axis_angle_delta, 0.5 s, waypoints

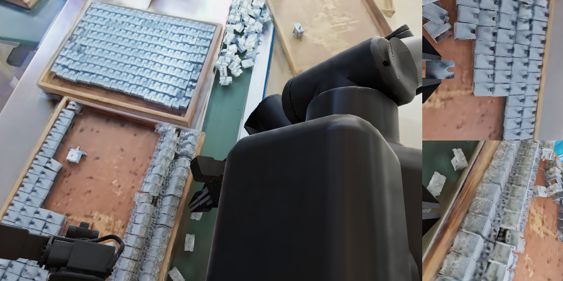R 194 -119 86, 56 46 -69, 50 -85 -16, 5. L 415 26 164, 45 -12 -89, -1 -99 13, 21. Camera 124 32 830, 9 -41 -91, -98 -22 0

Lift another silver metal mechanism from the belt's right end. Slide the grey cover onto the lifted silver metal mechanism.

right position: -0.5 -0.5 3.0; rotation: 0.74 0.37 0.57 6.6; gripper: 0.0
left position: -1.2 -0.2 0.2; rotation: -0.33 -0.27 -0.90 10.1; gripper: 0.0
